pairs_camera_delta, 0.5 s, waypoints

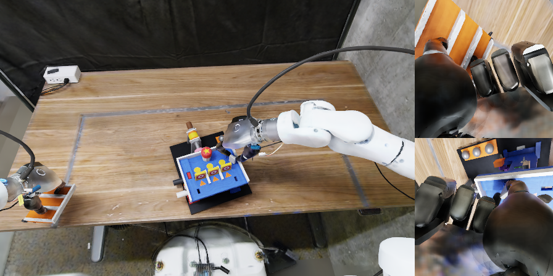R 78 56 784, 4 51 86, 82 48 -32, 18, tips -16 -152 237, -16 -178 238, 3 -143 142, 23 -147 143, 40 -148 124. L -466 185 773, -39 61 69, 14 -71 69, 46, tips -47 140 234, -48 197 234, -19 151 138, 1 153 133, 18 163 120. Camera 875, 0 -55 -83

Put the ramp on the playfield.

R: position x=+0 y=+0 z=+0 rotation rx=+0.6 ry=-5.8 rz=-9.5 grip=-18 thumb thumb_x=+0 thumb_y=+0 thumb_z=+0 index index_x=+0 index_y=+0 index_z=+0 middle middle_x=+0 middle_y=+0 middle_z=+0 ring ring_x=+0 ring_y=+0 ring_z=+0 | L: position x=+70 y=-22 z=-33 rotation rx=-3.0 ry=+12.2 rz=+6.1 grip=-46 thumb thumb_x=+0 thumb_y=-1 thumb_z=+0 middle middle_x=+0 middle_y=+0 middle_z=+0
